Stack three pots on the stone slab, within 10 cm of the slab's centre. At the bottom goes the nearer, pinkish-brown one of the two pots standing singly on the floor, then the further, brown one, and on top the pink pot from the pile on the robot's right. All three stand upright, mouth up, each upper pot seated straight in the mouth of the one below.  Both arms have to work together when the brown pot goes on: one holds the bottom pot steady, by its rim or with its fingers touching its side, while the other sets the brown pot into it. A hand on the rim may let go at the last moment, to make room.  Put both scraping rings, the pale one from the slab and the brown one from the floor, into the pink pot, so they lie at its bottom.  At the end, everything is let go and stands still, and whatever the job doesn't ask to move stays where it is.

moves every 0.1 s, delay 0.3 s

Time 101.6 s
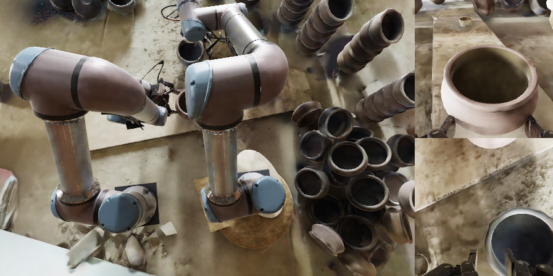C579 R506747400520598496404521518039 L483767338573567492490500401088

hold
R500498500
R499498501
hold
hold
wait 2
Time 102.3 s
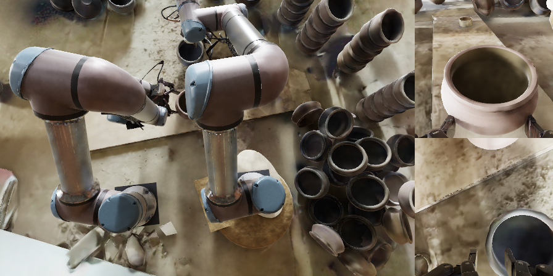C579 R506747400520598496404521519039 L483767338573567492490500401088

R501505500
R502511499
R505524498
R508538496
R510547495
R511551495
R510547496
R510543496
R508533497
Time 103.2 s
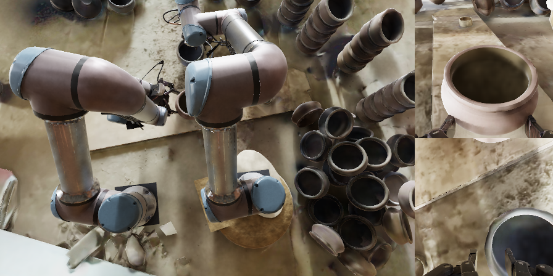C579 R507753400520598497404520519039 L483767338573567493490500401088

R506525497
R504517497499500500461
R503511498499500500461
R502508498499500500461
R502506498
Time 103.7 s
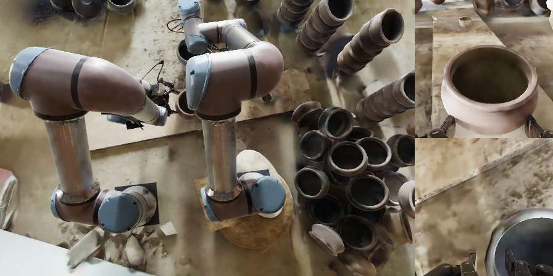C579 R509764399520598497404520519039 L483767338573567493490500401088

R502505498499500500473
R501504498499500500488
R501503498499500500492
R501503498499500500492
R501503498499500500492
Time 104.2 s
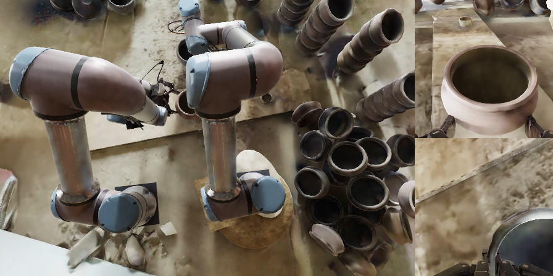C579 R509765399520598496404521518008 L483767338573567493490500401088

R501503498
R501503498
R501503498
R501503498
R501503498
R501503498
R500503498
R501503498
R500503499
R500503498
R500503498
R500503498
R501503498
R501503498
R501503498
R500503498
R500503498
R500499498
R500495498
R500482498
R500470498
R500456496
R500447492
R501446476
R501447461
R501453440
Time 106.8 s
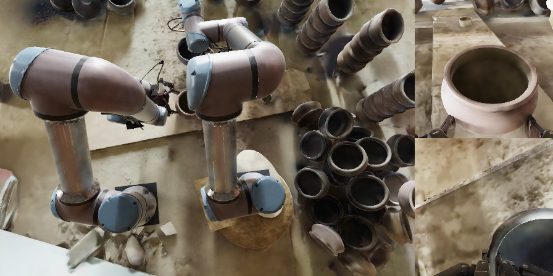C579 R510760398520598495404521518008 L483767338573567493490500401088

R501457424
R501463412
R502468405
R502476400
R502482398
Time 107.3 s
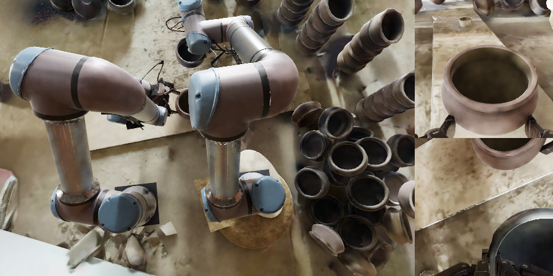C579 R510745386520598495404521518008 L483767338573567493490500401088

R502491400 L501500500
R502497403
R502503414
R502507425
R501508443
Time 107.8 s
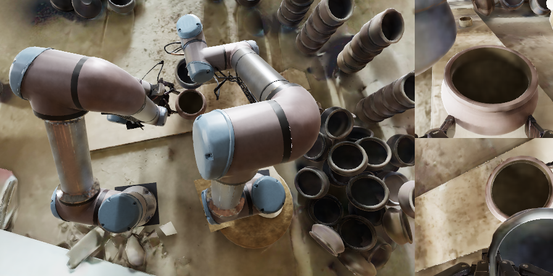C579 R510738357520598495404521518008 L483767338573567493490500401088

R501508458 L501500500
R500506473
R500503484
R500502491
R500501495
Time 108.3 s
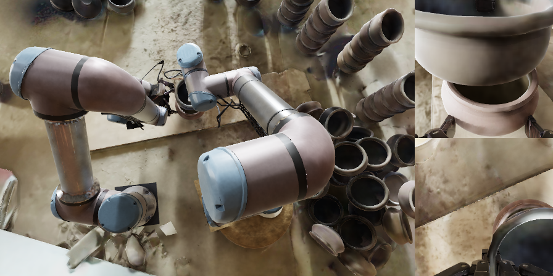C579 R511740336520598495404521518008 L483767338573567493490500401088

R500500498
hold
hold
hold
hold
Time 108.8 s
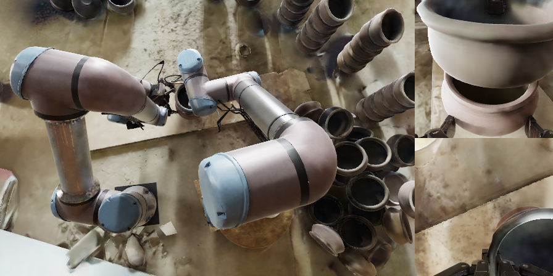C579 R511740333520598495404521518008 L483767338573567493490500401088

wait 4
R500502500
R500504500
R500509501
R501513501 L501500500
R501516501
R501517501
R501516501
R502515500
R502512500
R502510500
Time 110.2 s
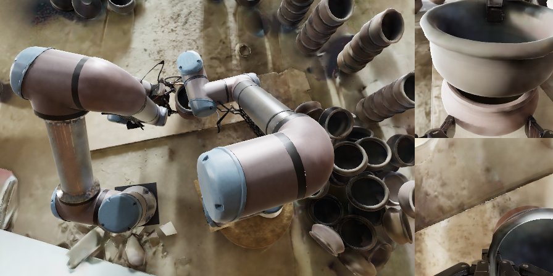C579 R511743333520598496404521518008 L483767338573567493490500401088

R501507500 L501500500
R501505500
R501503499500500500524
R501502499500500500524
R501502499500500500524
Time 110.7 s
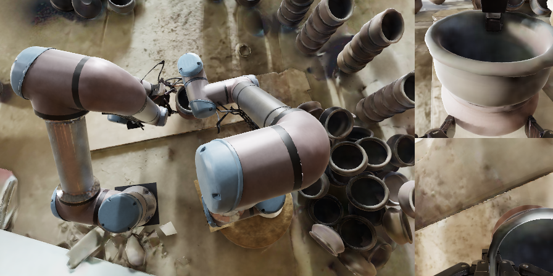C579 R511746334520598496404521518008 L484767338573567493490500401088

R501502499500500500524
R501501500500500500516
hold
hold
hold
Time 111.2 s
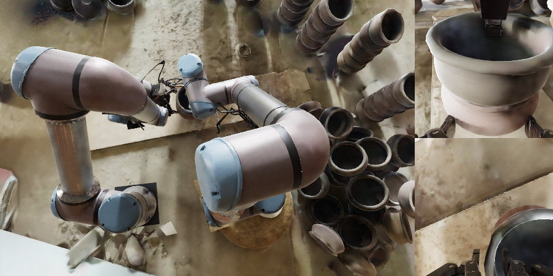C579 R511747333520598496404520518031 L484767338573568493490500401088

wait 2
R499495500
R498491500
R497477500
R495465501
R504453499500501500500
R514445497
R537445492500503500500 L497499500
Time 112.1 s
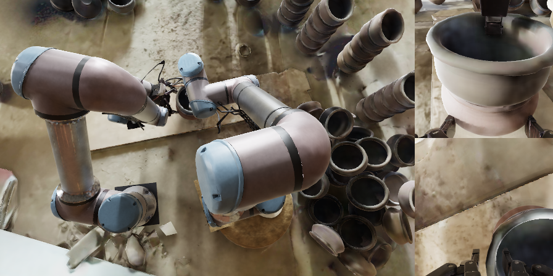C579 R511745333520598496404521518032 L484767338573567492490500401088

R557448488500504500500 L494497500
R577453483500505500500 L484492501
R590458479500506500500 L475487503
R598461477500506501500 L466482508500500501500
R602463475500507501500 L461479513501500502500
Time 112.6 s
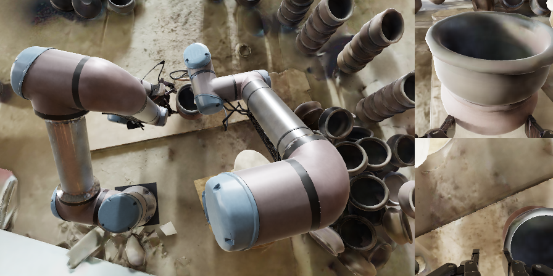C579 R518730332520598495404521520032 L483767337573567492490500401088

R603464473500507501500 L462477527501500505500
R603464472500507501500 L464476539501500508500
R603463470500507501500 L470476553502500511500
R602463468500507500500 L474476563502500514500
R602462467499507500500 L485477568502500515500
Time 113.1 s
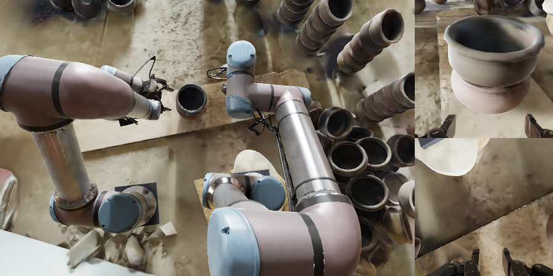C579 R547718326519598494406520526032 L474762340572569492490500401088

R602462465499507500500 L494478570502500516500
R602463464499507501500 L511481567502500517500
R602463463500507501500 L526483565502500517500
R602467461500507501500 L539486561502500517500
R602469459500506501500 L548488559502500517500
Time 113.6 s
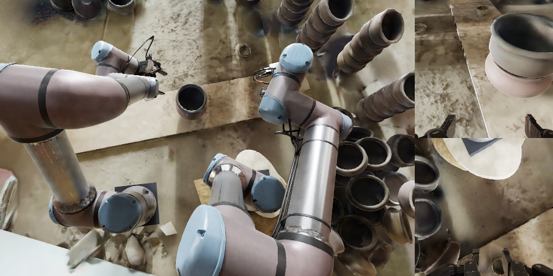C579 R578707316517598492408519533032 L468756358562578493490500401088

R602472457500506500500 L554490557502500517494
R602474455500506500500 L558492555502500517494
R602478453500507500500 L562493551502500517483
R602480452500507500500 L565495546502500517483
R602485449500507501500 L569498539502500517473
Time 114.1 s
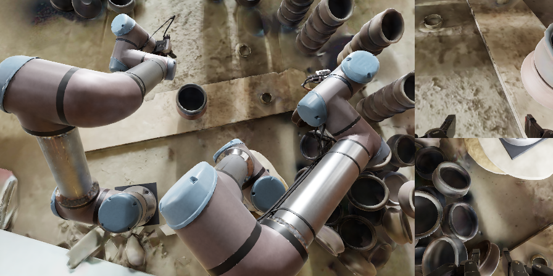C579 R609698305516598490410518539032 L479752376548588495490500401088

R601488447500507501500 L572500532502500517477
R600492444500507501500 L575502527502500517470
R599495442500507501500 L577503524502500517477
R598497440500507500500 L578504522502500517470
R597499438500507500500 L578504521502500517477
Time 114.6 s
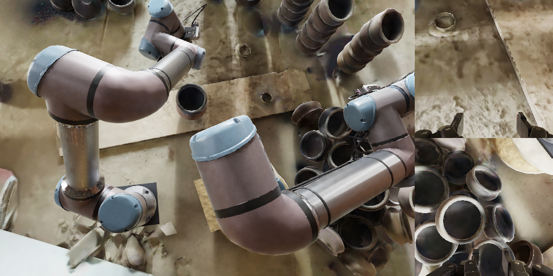C579 R639692290514598489413518546032 L498751389531595496490499401068

R595499435500507500500 L579504520502500517474
R594500433500507500500 L579504520502500517481
R592500430499507501500 L579506519502500515486
R591500428499507501500 L579507519502500514493
R588501426499507501500 L579510518502500510500
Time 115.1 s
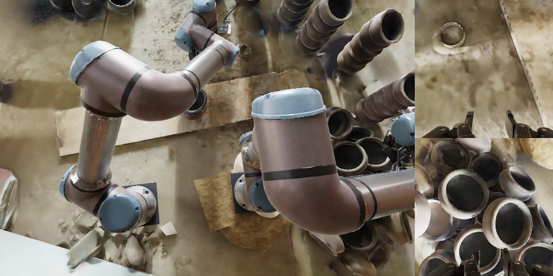C579 R668692272513598488416517552032 L521752396514599498490499401040

R586502424500506501500 L579512518501500507500
R583504421500506500507 L574513516501500504500
R581506419500506500507 L569514515
R575507422500506500507 L556512511
R569507426500506501507 L543510509
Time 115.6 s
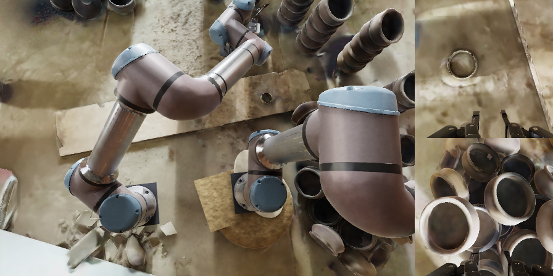C579 R695692251511598486420517558032 L545755401501600499490499401029

R555506441500505501500 L528506505
R542505454500504501500 L517504503
R527503470 L510502502
R516502482 L505501501
R509501491 L503500501
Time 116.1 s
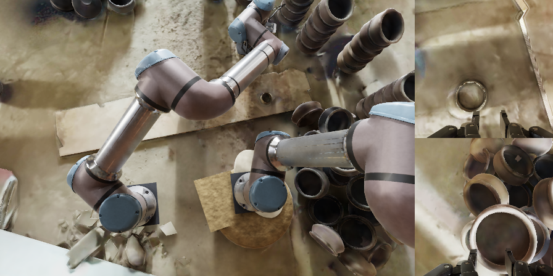C579 R716694229510599486424516562039 L560758405500600500490500401029

R505500496
R502500499
hold
hold
R498500502
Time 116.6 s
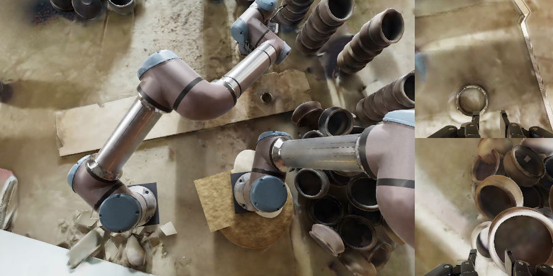C579 R722694223509599486425516564039 L562758405500600500490500401029

R498500502
R498500502
R499499501
R500498501
hold
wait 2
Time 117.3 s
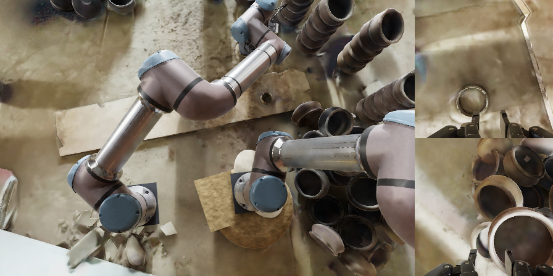C579 R722695223509599486425516564039 L562758405500600500490500401029

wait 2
R501506499 L500506500
R501512499499500500500 L501511500
R501527497 L502524501
R500543496498500500500 L502537501
R501553494 L502545501
R502559493498500500500 L502549501
R502555493 L502545501
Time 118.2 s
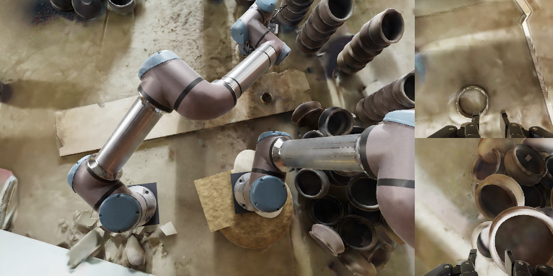C579 R722696222509598485425517564039 L562761405500600500490500401029

R502550493 L502541501
R501539494 L502531501
R501529495 L501523501
R500520496499500501461 L501515500500500500471
R499513497499500501461 L501509500500500500471
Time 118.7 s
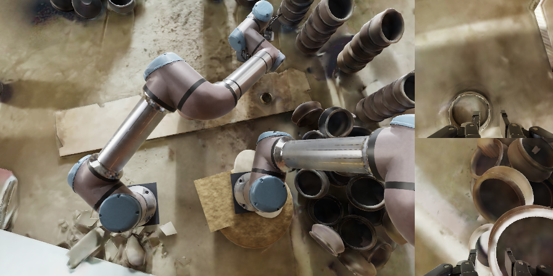C579 R723711221510598484425518563039 L562774405500600500490500401029

R499508498500500501461 L501505500500500500471
R499506498 L501502500
R499504499500500500473 L501501500500500500478
R499504499500500500488 L501500500500500500495
R499503499500500500492
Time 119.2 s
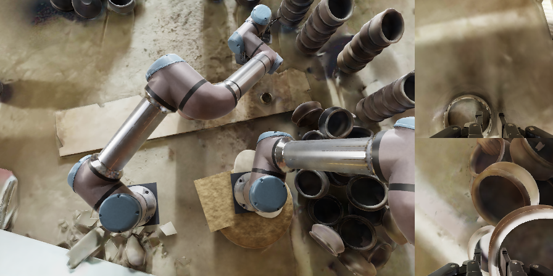C579 R723716220510598483425519563020 L562778405500600500490500401014

R498503500500500500492
R498503500500500501492
R498503500
R498502500
R498502500
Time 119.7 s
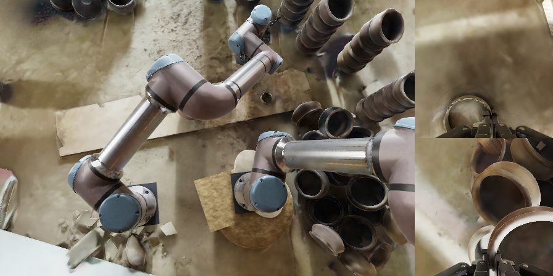C579 R724717220510598483425519563009 L563778405500600500490500401004

R498502500
R498502500
R498502500
R498502500
R498502500
R498502500
R498502500
R498502500
R498502500
R498502500
R498502500
R498502500
R498502500
R498502500
R499499501 L500497501
R499496501 L500493501
R499484501 L500483500
R500472501 L500473500
R497457505 L494462499500500499497
R493444509 L487455497500500498497
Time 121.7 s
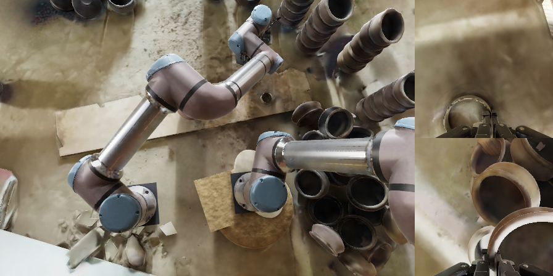C579 R723717220510598483425518563009 L563778405500600500490500401004

R479442523500498499492 L471454493500500496497
R468442535501497499492 L456454490500500494497
R453449551501495499492 L443456486499500491497
R441456563501494499492 L433458483499500490497
R432465571501494499492 L426459481499500489497
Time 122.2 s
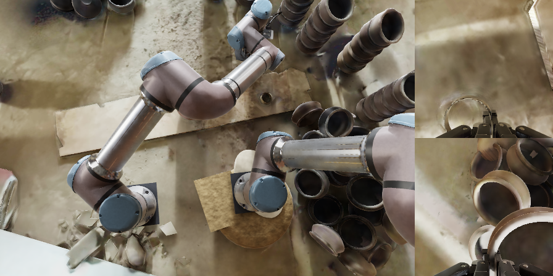C579 R721705222509598483424518563009 L560768404501600499490500401004

R425471575501494499492 L423460480499500489497
R420478576502493499492 L421461479499500489497
R417483575502493499492 L421462478499500489497
R414488573502493499492 L421464475499500488497
R412492572502493499492 L421466472500500488497
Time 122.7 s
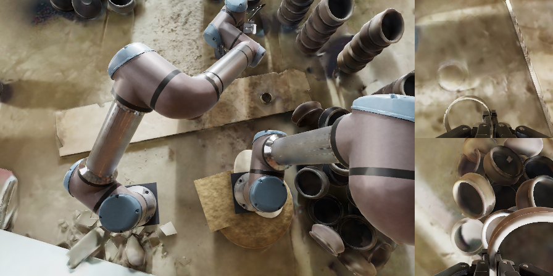C579 R704693240511598485421518559009 L540756400511599498490499401004

R410495569501493499492 L421468468500500488497
R408497568501493499492 L422470465500500488497
R406498565501493499492 L422471463499500489497
R405499562501493499492 L422472462499500489497
R403500560502493499492 L422473462499500489497
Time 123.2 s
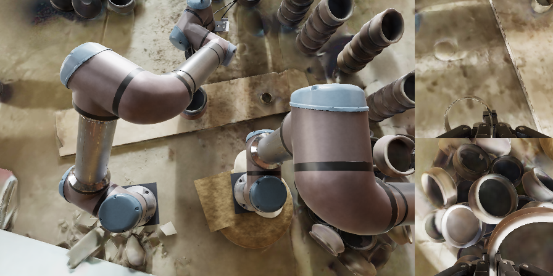C579 R679689263513598487417518553009 L516746392523597497489499401004

R402501558502493499492 L423473461499500489497
R401505555502493499492 L426475458499500488497
R401509553502493499492 L429476456499500488497
R400514550501493499492 L435479450499500488497
R400519548501493499492 L440482446500500489497
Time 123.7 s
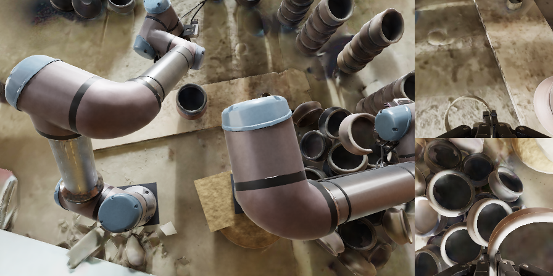C579 R651689282515598490414518547009 L493738381534594496489499401004

R399523546501493499492 L444484441500500489497
R399526544501493499492 L447486438500499489497
R399528542501493499492 L449487437499499489497
R399529540502493499492 L450487436499499488497
R398531538502493499492 L454488439499500489497
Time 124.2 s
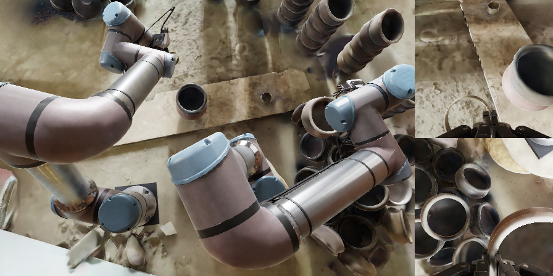C579 R622693298517598492411518541009 L473732366545589495489499401004

R398532536502493499492 L457489443499500490497
R397533534502493499492 L466491454499500492497
R397534533501493499492 L474493464500500494497
R397535531501493499492 L483495477500500496497
R397536530501493498492 L490497486
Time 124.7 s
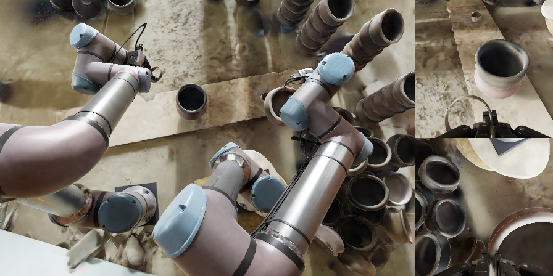C579 R592702311518598495408518535009 L459728348555584494490500401004

R396535529501493498492 L494498493
R396534528502493498492 L497499497
R394529527502493499492 L498499498
R393524527502493499492
R395521525502494499492
